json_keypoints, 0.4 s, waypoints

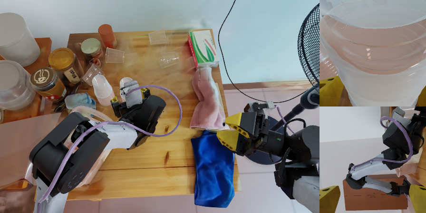R 259 -149 221, 29 96 2, -5 3 -100, 81. L 445 135 36, 84 41 -36, 43 -90 -4, 82. Camera 45 10 795, 43 1 -90, 3 -100 0
{"right": {"points": [224.0, -263.6, 218.7, 261.2, -150.5, 271.3, 255.9, -147.0, 170.6]}, "left": {"points": [344.9, 85.9, 79.6, 467.0, 88.8, 33.9, 423.5, 181.2, 37.8]}}

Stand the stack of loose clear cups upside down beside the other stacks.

{"right": {"points": [246.9, -202.2, 223.1, 285.6, -89.6, 275.4, 281.7, -86.3, 175.5]}, "left": {"points": [346.1, 84.1, 102.1, 469.5, 85.1, 59.6, 426.3, 178.3, 60.5]}}
